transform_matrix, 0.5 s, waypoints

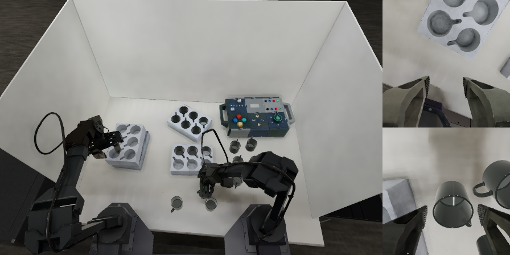R 178 -70 54, 1 2 -100, -99 11 -1, 67. L 262 323 242, 1 -1 -100, 39 -92 1, 46. Camera -104 -24 1030, 53 2 -85, 0 -100 -2
right matrix: -0.111 -0.994 0.014 0.178 -0.994 0.111 0.021 -0.070 -0.022 -0.012 -1.000 0.054; gripper: 0.067
left matrix: 0.920 0.392 0.011 0.262 0.392 -0.920 -0.005 0.323 0.008 0.009 -1.000 0.242; gripper: 0.046

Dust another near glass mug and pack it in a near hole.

right matrix: -0.116 -0.993 0.012 0.177 -0.993 0.116 0.017 -0.070 -0.019 -0.010 -1.000 0.051; gripper: 0.057
left matrix: 0.920 0.391 0.013 0.262 0.391 -0.920 -0.005 0.323 0.010 0.010 -1.000 0.242
